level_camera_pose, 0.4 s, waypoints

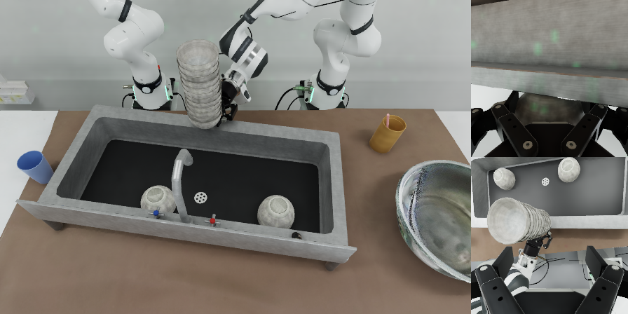R -234 369 756, 23 93 -30, -95 28 14, 87. L -90 759 698, -47 10 -88, 88 1 -47, 86. Camera 895, 1 81 58, 100 -2 0
R441592439523593470405528514087 L477690424453510412588501453086

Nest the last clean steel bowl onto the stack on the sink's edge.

R441592440523592470405528513088 L479690426453510412588501453088
